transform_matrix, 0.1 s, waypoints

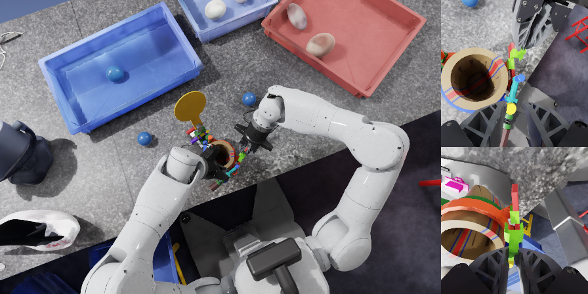R 369 -99 235, -24 44 -87, -85 -52 -3, 9. L 346 1 282, -3 -48 -87, -81 -50 30, 17. Camera 191 77 1257, 22 -10 -97, -41 -91 0
right matrix: 0.464 -0.853 -0.240 0.369 -0.733 -0.522 0.437 -0.099 -0.498 -0.027 -0.867 0.235; gripper: 0.009
left matrix: 0.582 -0.813 -0.029 0.346 -0.720 -0.498 -0.484 0.001 0.379 0.303 -0.875 0.282; gripper: 0.017

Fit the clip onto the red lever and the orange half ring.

right matrix: 0.494 -0.830 -0.258 0.367 -0.711 -0.557 0.430 -0.096 -0.501 -0.029 -0.865 0.224; gripper: 0.000
left matrix: 0.582 -0.813 -0.029 0.345 -0.719 -0.497 -0.485 0.001 0.380 0.303 -0.874 0.282; gripper: 0.018
